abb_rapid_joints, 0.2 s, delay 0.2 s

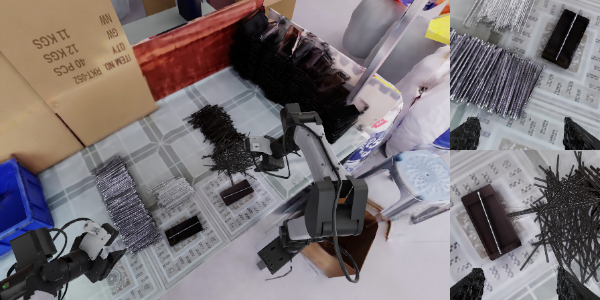R joints -32 82 66 -73 -33 -88, 256 -322 148, 30 45 -84, 83 -55 0, 55. L joints -2 79 66 -62 35 63, 273 168 168, 19 -58 -80, -95 -33 1, 62. Camera 9 -16 861, 42 -30 -86, -57 -82 0
T_ROB_R: MoveAbsJ [-31.6,82.3,66.5,-72.9,-33.0,-88.4], vmax, fine, tool0;
T_ROB_R: g_MoveTo 55.0;
T_ROB_L: MoveAbsJ [-2.0,79.0,65.8,-61.5,34.8,63.1], vmax, fine, tool0;
T_ROB_L: g_MoveTo 61.9;

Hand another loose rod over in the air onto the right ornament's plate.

T_ROB_R: MoveAbsJ [-31.8,81.0,67.6,-74.2,-31.4,-85.7], vmax, fine, tool0;
T_ROB_R: g_MoveTo 56.2;
T_ROB_L: g_MoveTo 62.4;
